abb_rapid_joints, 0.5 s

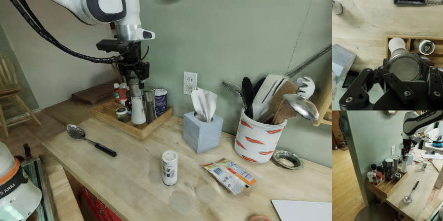R joints 3 -14 -2 -130 -1 116 -17, 475 -1 243, -2 -2 -100, -29 96 -2, 65. Camera 178 -556 478, 55 67 -50, 77 -64 -2
MoveAbsJ [2.9,-13.9,-2.5,-129.6,-1.4,116.5,-16.8], vmax, fine, tool0;
g_MoveTo 64.7;

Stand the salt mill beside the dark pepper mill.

MoveAbsJ [3.4,-11.7,-1.8,-128.1,0.0,118.1,-15.2], vmax, fine, tool0;
g_MoveTo 24.8;
